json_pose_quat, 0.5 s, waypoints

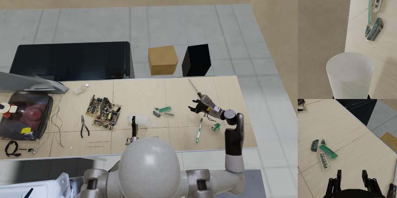R 451 -306 175, 54 62 -57, 80 -60 10, 46. L 375 84 70, 97 2 -24, -23 -16 -96, 62. Camera 67 -2 1179, 39 -1 -92, -1 -100 1
{"right": {"position": [0.451, -0.306, 0.175], "rotation": [0.164, -0.783, -0.418, -0.431], "gripper": 0.046}, "left": {"position": [0.375, 0.084, 0.070], "rotation": [0.404, -0.604, 0.505, -0.466], "gripper": 0.062}}

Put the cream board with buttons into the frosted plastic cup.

{"right": {"position": [0.444, -0.287, 0.145], "rotation": [0.206, -0.702, -0.636, -0.246]}, "left": {"rotation": [0.403, -0.604, 0.505, -0.466], "gripper": 0.022}}
